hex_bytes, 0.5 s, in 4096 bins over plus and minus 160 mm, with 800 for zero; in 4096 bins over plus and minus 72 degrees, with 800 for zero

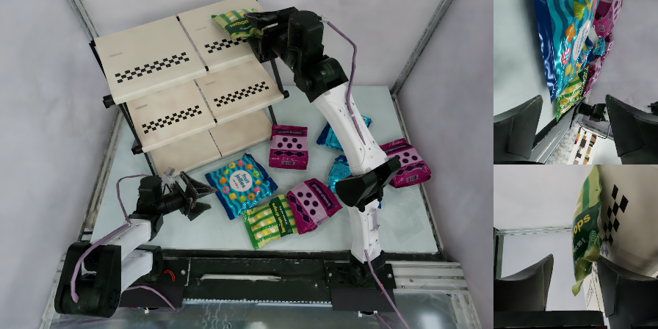R 4 465 670, -42 10 90, 4 100 -9, 57. L -138 867 390, 73 41 55, 32 -91 25, 83. Camera 950, -2 86 51, 100 2 0

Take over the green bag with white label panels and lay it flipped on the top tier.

81181F5E38128067F54FB86C70B9487BB83E820000
